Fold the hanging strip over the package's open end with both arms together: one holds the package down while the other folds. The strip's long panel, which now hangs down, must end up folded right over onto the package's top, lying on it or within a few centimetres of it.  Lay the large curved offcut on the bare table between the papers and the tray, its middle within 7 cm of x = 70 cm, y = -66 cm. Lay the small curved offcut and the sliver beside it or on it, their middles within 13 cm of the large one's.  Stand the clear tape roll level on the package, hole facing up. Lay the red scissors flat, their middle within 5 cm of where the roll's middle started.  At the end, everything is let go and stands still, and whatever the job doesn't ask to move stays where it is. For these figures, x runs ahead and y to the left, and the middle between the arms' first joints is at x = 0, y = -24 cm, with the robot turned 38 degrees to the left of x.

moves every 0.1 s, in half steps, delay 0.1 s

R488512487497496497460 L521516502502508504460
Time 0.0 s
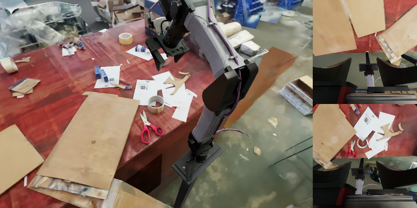C548 R509599395470587539579500561087 L364598275470587539579500561087

R472526474497492495460 L546530505504514508460
R458538459494490492470 L567536504507522514460
R454538456495490490492 L575532501510524516460
R453534453496492492495 L577534499510524516460
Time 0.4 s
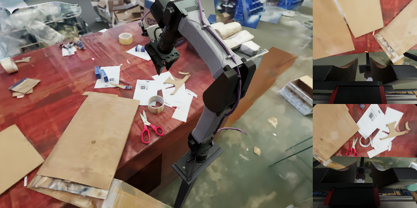C548 R504605391472590532575500566043 L372604276470585543584502554030

R455534454498492493500 L572540501508524515480
R455534454498494493500 L570542501508522515500
R455536454499494492500 L567542499508522515500
R455536454498494490500 L566542496510520516500
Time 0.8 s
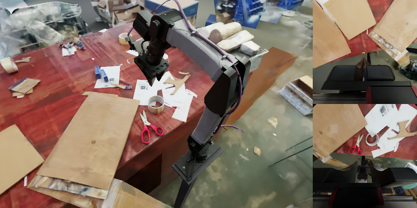C548 R495612382475593526569498573040 L385612277471580553592507540000

R455538454496494492500 L566542496509520518500
R451542459495494490500 L565544495509520518500
R450548457493494489500 L559544495509518518500
R450552457495492488500 L556542492510516516500
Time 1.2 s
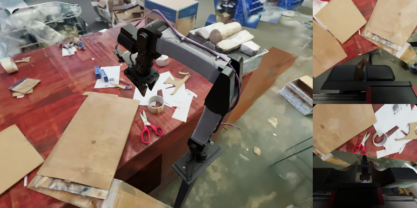C548 R487618374478595521563497578040 L399619277475574562596514523000

R450550457493492489500 L556544492510516516500
R448548456493492489500 L553542493511514517500
R448548456493492489500 L552540494513512519500
R448550453493492489500 L549538494516512519500
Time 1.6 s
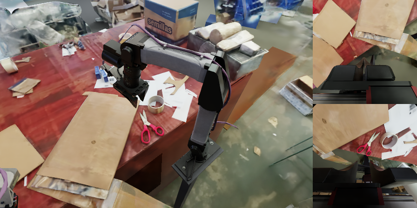C548 R479626366483597516557497582040 L412628275481571568598521504000

R449550455495492488500 L546538495519510518500
R449550455495492488500 L546536495520510517500
R447550455493492489500 L548534496521510515500
R442544457495490493500 L549534497522510514500
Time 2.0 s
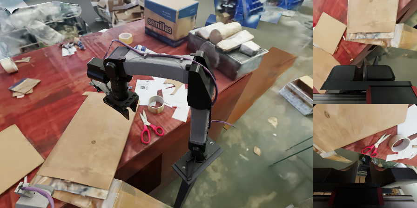C548 R471635358490599510551496586040 L423637273487566574594531488000

R438538456494490495500 L551536499522512514500
R432532453494490498500 L554538498522514514500
R429532451493490499500 L555536497522516514500
R430534449491488498500 L558538494521518515500
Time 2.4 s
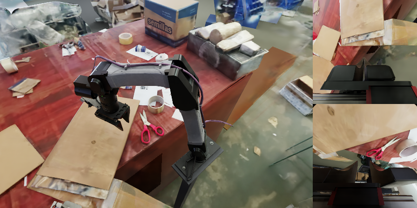C548 R464644351498600507544495590040 L434645271493560580588541476000

R429534448490488499500 L559538492520520514500
R436542451490490499500 L560538491520522514500
R444550455490492499500 L559538489520524514500
R459560468493494502500 L558538487518526515500
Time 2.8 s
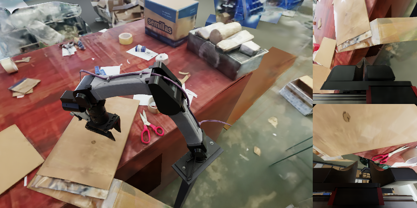C548 R456652344503600503538496593040 L446654268501554584579551466000

R468568479495498503500 L557538485519528518500
R486560486 L555540484517530520500
R502556486 L555538484518530523500
R503546487 L551536483518532525500
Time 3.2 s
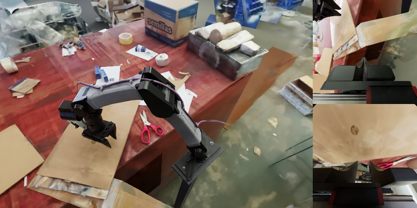C548 R451661342500600502536498593040 L457661265510550586570557458000

R502534488 L544532485518530525500
R500526487 L532522490516524521500
R500524487 L524516494514520520500
R499524489 L521512494514518517500
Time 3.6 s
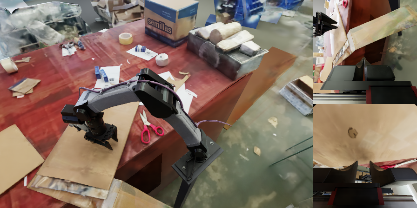C548 R452666342501600502536498593040 L467669261521547586557566451000

R502524488 L518510494513516516500
R502522488 L514508496511514515500
R502518488 L513506498511512512500
R500518487 L510504498509510511500
